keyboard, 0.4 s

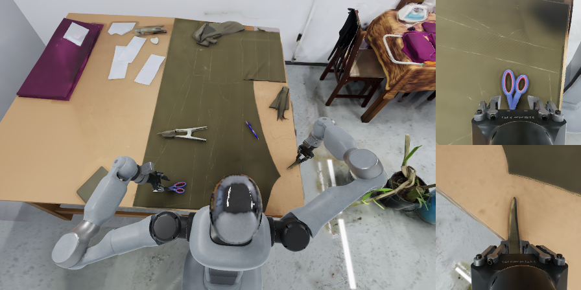R 470 1254 628, -17 98 -12, -57 0 82, 20. L -246 1199 463, 49 86 10, 21 0 -98, 52. Camera 1267, 1 86 51, 100 -1 0

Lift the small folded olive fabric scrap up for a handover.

R> r13 x20
